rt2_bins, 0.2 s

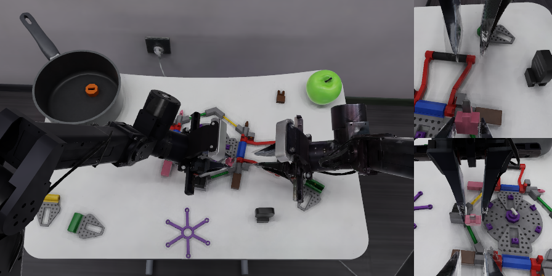R 316 -133 100, 10 90 -43, 99 -11 2, 19. L 322 -61 77, -6 -86 -51, -100 8 -2, 17. Camera 19 -13 841, 42 -2 -91, 0 -100 2

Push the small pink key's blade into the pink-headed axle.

0 128 128 128 128 128 128 197 128 128 128 128 128 128 255
